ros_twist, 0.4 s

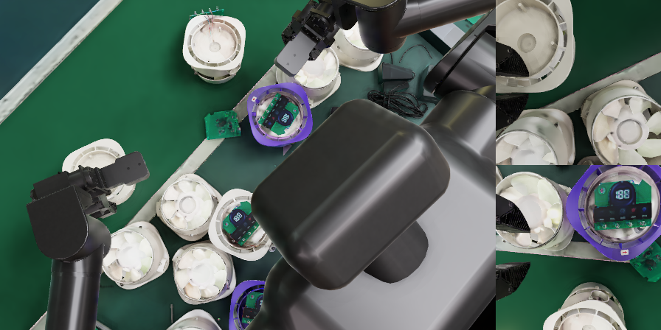R 305 -305 152, 17 4 -98, 98 9 18, 36. L 388 216 145, 0 0 -100, -91 42 0, 21. Camera 107 85 1187, 10 -12 -99, -75 -66 0

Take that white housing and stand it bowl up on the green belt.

right_twist: {linear: {x: 0.006, y: -0.006, z: -0.041}, angular: {x: -0.05, y: 0.00, z: 0.01}}
right_gripper: {position: 0.036}
left_twist: {linear: {x: 0.001, y: 0.001, z: -0.067}, angular: {x: -0.01, y: -0.01, z: 0.00}}
left_gripper: {position: 0.000}
